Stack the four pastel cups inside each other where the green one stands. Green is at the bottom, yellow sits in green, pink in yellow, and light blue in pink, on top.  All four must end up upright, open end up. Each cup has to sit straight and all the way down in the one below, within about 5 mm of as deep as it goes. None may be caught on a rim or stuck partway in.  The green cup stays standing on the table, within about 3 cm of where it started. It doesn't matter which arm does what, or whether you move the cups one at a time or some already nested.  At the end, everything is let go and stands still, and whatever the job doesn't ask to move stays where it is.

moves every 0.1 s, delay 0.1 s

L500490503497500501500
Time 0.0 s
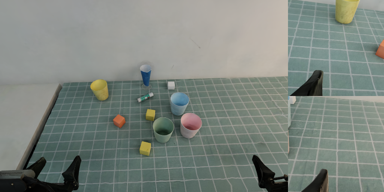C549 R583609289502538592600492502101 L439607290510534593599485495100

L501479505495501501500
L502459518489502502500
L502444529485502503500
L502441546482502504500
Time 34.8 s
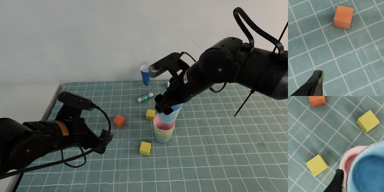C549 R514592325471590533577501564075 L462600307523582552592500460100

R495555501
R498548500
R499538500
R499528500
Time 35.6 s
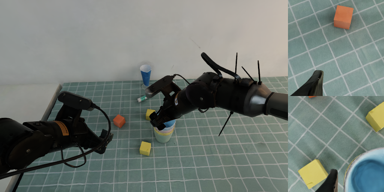C549 R511611326470589533576501565092 L462600307523582552592500460100

R502510499
R503511498
R503511498498500498500
R502509499
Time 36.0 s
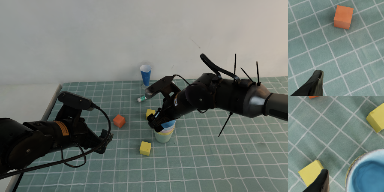C549 R511612325470589533576501565099 L462600307523582552592500460100

R501506499
R501502500
hold
hold
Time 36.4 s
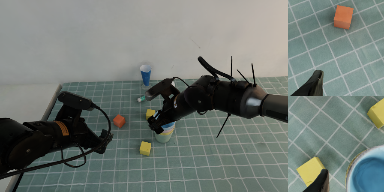C549 R511614325471590532576501565099 L462600307523582552592500460100

hold
R505490498501500501500
R509481495502501502500
R530469486504504504500
R550460480506507505500
R566464476507511506500
R571470476508513506500
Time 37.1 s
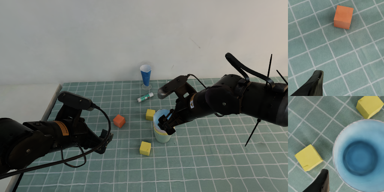C549 R521605320469587538578501562099 L462600307523582552592500460100

R558481481507511505500
R543486487506509504500
R522491494504505503500
R509493498502502502500
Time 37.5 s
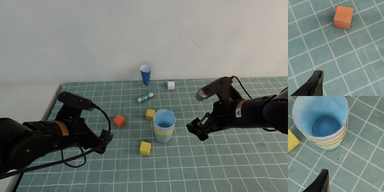C549 R540600314471584547585500552099 L462600307523582552592500460100

R502494500
R501495500
R501495500
R501495501
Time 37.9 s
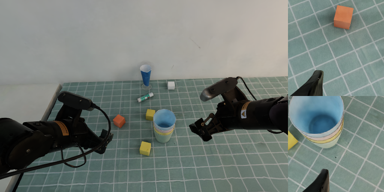C549 R541599313471583547586501552099 L462600307523582552592500460100

R501496501
R501497500
R500498500
hold
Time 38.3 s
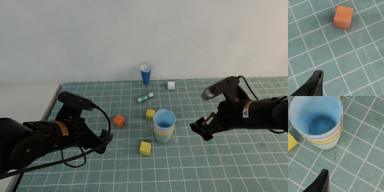C549 R541599313470583548586501551099 L462600307523582552592500460100

hold
hold
hold
hold
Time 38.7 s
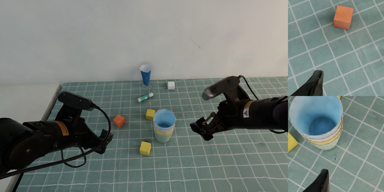C549 R541598313470582548586501551099 L462600307523582552592500460100

hold
hold
hold
hold
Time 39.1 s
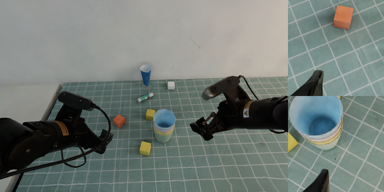C549 R541598313470582548586501551099 L462600307523582552592500460100

hold
hold
hold
hold
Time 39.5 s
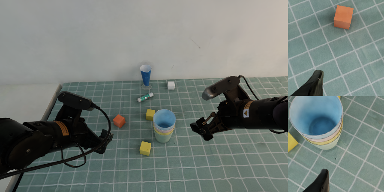C549 R541598313470582548586501551099 L462600307523582552592500460100

done
